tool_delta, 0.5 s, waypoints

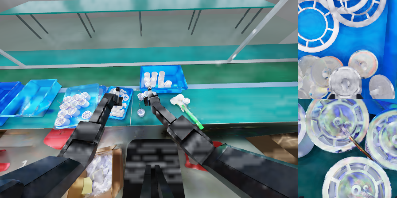R 2 616 353, -14 81 56, 97 0 24, 67. L -253 625 323, 3 97 26, 99 0 -11, 16. Base. Camera 692, -1 87 50, 100 1 0

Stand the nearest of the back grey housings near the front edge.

R499507517497499503501 L499501516501499498501 B500500500
